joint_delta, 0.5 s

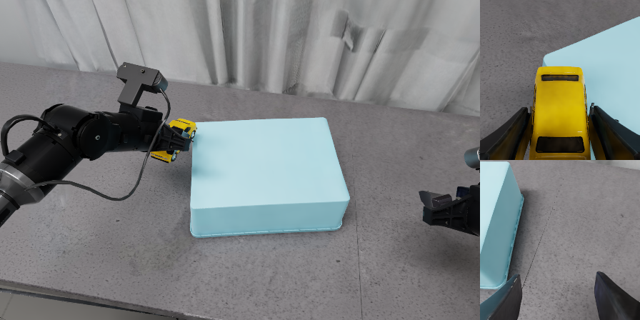R joints -19 68 -64 38 52 -47, 338 -298 186, 74 21 -64, 26 -97 -1, 56. L joints -15 84 -79 -4 43 -1, 409 171 167, 67 -23 -71, -26 -96 7, 44. Camera 3 -29 636, 62 11 -78, 17 -99 0

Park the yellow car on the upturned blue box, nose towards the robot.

R500500500500500500499 L332584388783531178490
